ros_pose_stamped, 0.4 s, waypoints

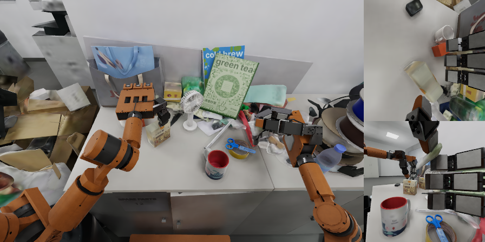R 489 -248 234, 5 100 -3, -59 5 81, 11, tips -134 -61 123, -116 -78 115, -87 -99 113, -67 -125 102. L 581 108 144, -12 -16 -98, 60 77 -20, 65, tips -135 54 133, -158 129 129, -133 156 128, -108 181 116. Base. Head 0 46. Camera 85 1 656, 69 0 -72, 1 -100 1
right_pose: {position: {x: 0.4892, y: -0.2480, z: 0.2341}, orientation: {x: -0.207, y: 0.686, z: 0.658, w: 0.232}}
right_gripper: {position: 0.0110}
right_thumb: {thumb_x: -0.1343, thumb_y: -0.0606, thumb_z: 0.1233}
right_index: {index_x: -0.1156, index_y: -0.0777, index_z: 0.1147}
right_middle: {middle_x: -0.0866, middle_y: -0.0988, middle_z: 0.1132}
right_ring: {ring_x: -0.0672, ring_y: -0.1254, ring_z: 0.1020}
left_pose: {position: {x: 0.5815, y: 0.1079, z: 0.1435}, orientation: {x: -0.324, y: -0.941, z: 0.095, w: 0.033}}
left_gripper: {position: 0.0652}
left_thumb: {thumb_x: -0.1345, thumb_y: 0.0544, thumb_z: 0.1326}
left_index: {index_x: -0.1585, index_y: 0.1293, index_z: 0.1286}
left_middle: {middle_x: -0.1333, middle_y: 0.1565, middle_z: 0.1280}
left_ring: {ring_x: -0.1076, ring_y: 0.1809, ring_z: 0.1162}
base: {forward: 0.0000, left: 0.0000, turn_left: 0.000}
head: {pan: 0.000, tilt: 0.803}

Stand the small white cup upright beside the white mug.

right_pose: {position: {x: 0.4892, y: -0.2479, z: 0.2340}, orientation: {x: -0.207, y: 0.686, z: 0.658, w: 0.231}}
right_gripper: {position: 0.0100}
right_thumb: {thumb_x: -0.1341, thumb_y: -0.0608, thumb_z: 0.1231}
right_index: {index_x: -0.1158, index_y: -0.0778, index_z: 0.1147}
right_middle: {middle_x: -0.0871, middle_y: -0.0993, middle_z: 0.1134}
right_ring: {ring_x: -0.0677, ring_y: -0.1259, ring_z: 0.1022}
left_pose: {position: {x: 0.5992, y: 0.2282, z: 0.1291}, orientation: {x: -0.283, y: -0.952, z: 0.110, w: 0.030}}
left_gripper: {position: 0.0644}
left_thumb: {thumb_x: -0.1347, thumb_y: 0.0552, thumb_z: 0.1320}
left_index: {index_x: -0.1592, index_y: 0.1300, index_z: 0.1284}
left_middle: {middle_x: -0.1340, middle_y: 0.1571, middle_z: 0.1278}
left_ring: {ring_x: -0.1081, ring_y: 0.1814, ring_z: 0.1158}
base: {forward: 0.0000, left: 0.0000, turn_left: -0.001}
head: {pan: 0.000, tilt: 0.802}
